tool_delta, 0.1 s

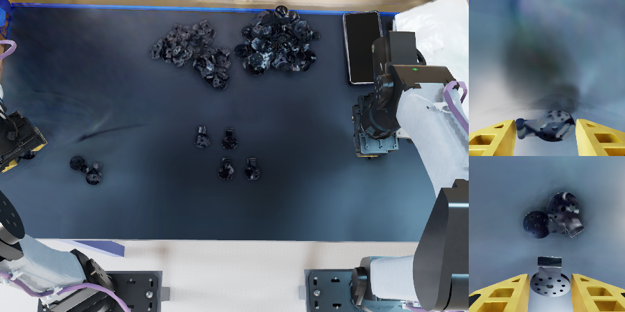R 227 794 267, -1 100 6, 3 7 -100, 27. L -390 829 248, -1 100 1, 79 0 61, 40. Camera 854, 0 96 28, 100 0 0

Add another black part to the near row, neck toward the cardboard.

R500500500500500500488 L500499465499505500488
